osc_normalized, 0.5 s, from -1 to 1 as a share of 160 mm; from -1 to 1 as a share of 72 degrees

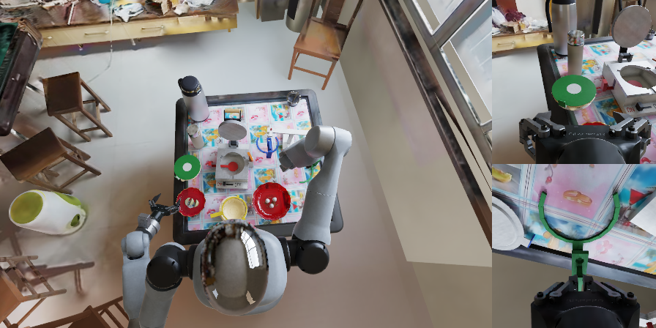R 459 -426 119, 22 -59 -78, 94 35 0, 9. L 300 324 215, 77 -25 -58, -30 -95 2, 102. Camera 19 -27 1361, 34 -2 -94, -8 -100 0

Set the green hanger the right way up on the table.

[-0.009, -0.005, -0.005, 0.000, 0.000, 0.000, 0.31, 0.000, 0.000, 0.000, 0.000, 0.000, 0.000, -1.00]
